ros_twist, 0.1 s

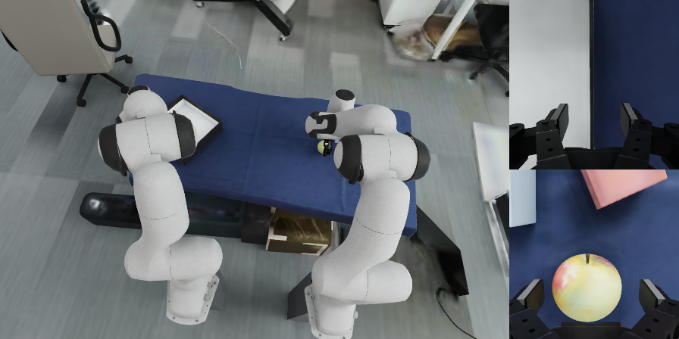R 614 -227 42, -3 0 -100, -100 1 3, 85. L 532 490 66, -1 0 -100, -85 53 0, 48. Camera -157 33 1197, 47 3 -88, 10 -99 2

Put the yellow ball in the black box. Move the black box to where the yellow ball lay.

right_twist: {linear: {x: 0.001, y: 0.001, z: -0.030}, angular: {x: 0.00, y: 0.00, z: 0.00}}
right_gripper: {position: 0.081}
left_twist: {linear: {x: -0.001, y: 0.002, z: -0.037}, angular: {x: 0.00, y: 0.00, z: 0.00}}
left_gripper: {position: 0.044}
